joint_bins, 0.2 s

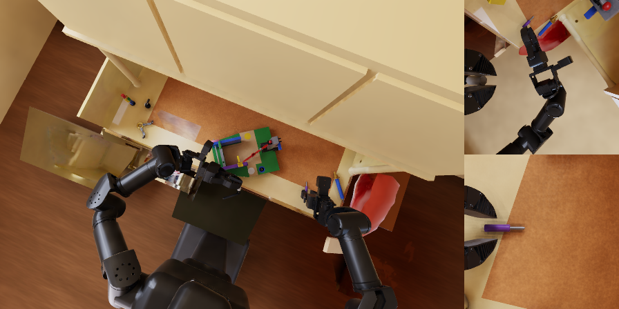R joints 76 -124 -63 -89 -117 54 -19, 498 -313 25, 24 8 -97, 31 -95 -1, 28. L joints -43 51 -49 -99 99 44 -39, 413 15 189, -2 -100 1, -59 2 81, 13. Camera 413 46 1126, 11 4 -99, 38 -93 0

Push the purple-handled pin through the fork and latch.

129 127 128 129 128 127 128 77 128 128 128 128 128 128 128 0
